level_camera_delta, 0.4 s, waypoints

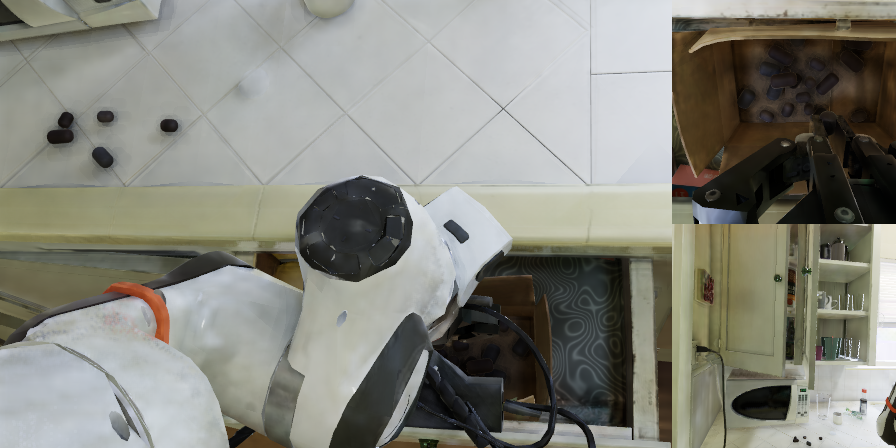R -108 783 147, 0 100 -1, -100 0 9, 13. Camera 711, -25 92 31, 97 26 0

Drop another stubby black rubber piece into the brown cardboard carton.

R500490499500500500530
